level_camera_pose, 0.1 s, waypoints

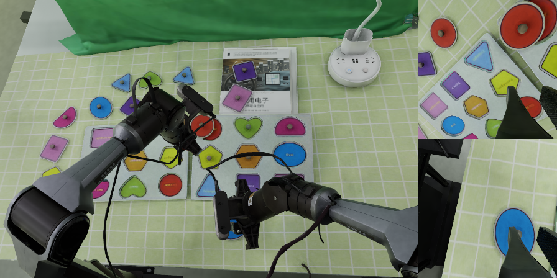R -44 787 153, -48 87 -5, -13 -1 99, 29. L -159 726 339, -8 98 20, 71 19 -68, 32. Camera 837, -11 90 41, 99 12 0
R489697288452587495487499599029 L460682335492598520571519432032

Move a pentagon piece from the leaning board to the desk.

R492695289456590496505507600024 L464680335492597521570520432032
